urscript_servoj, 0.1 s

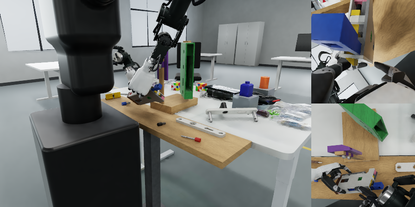R joints 94 -18 -38 107 117 -23 -7, 224 -21 139, 32 82 -48, -57 -24 -78, 40, tips -3 105 205, -4 166 212, -13 120 143, -34 125 145, -52 130 146. L joints -27 28 -32 -96 46 -10 44, 254 40 92, -43 -82 -38, 74 -8 -67, 81, tips 10 84 207, 12 185 215, 20 120 144, 41 126 145, 59 131 145. Camera -231 -769 348, 55 78 -30, 81 -58 -1
servoj([1.6377, -0.3098, -0.6550, 1.8624, 2.0467, -0.3977, -0.1183]) # right
rq_move(157) # right
set_thumb([-0.003, 0.105, 0.205]) # right
set_index([-0.004, 0.166, 0.212]) # right
set_middle([-0.013, 0.120, 0.143]) # right
set_ring([-0.034, 0.125, 0.145]) # right
set_little([-0.052, 0.130, 0.146]) # right
servoj([-0.4746, 0.4808, -0.5513, -1.6736, 0.8014, -0.1751, 0.7623]) # left
rq_move(57) # left
set_thumb([0.010, 0.084, 0.207]) # left
set_index([0.012, 0.185, 0.215]) # left
set_middle([0.020, 0.120, 0.144]) # left
set_ring([0.041, 0.126, 0.145]) # left
set_little([0.059, 0.131, 0.145]) # left

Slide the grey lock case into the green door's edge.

servoj([1.6295, -0.2873, -0.6536, 1.8385, 2.0498, -0.3966, -0.1219]) # right
rq_move(140) # right
rq_move(169) # left
set_thumb([0.010, 0.083, 0.207]) # left
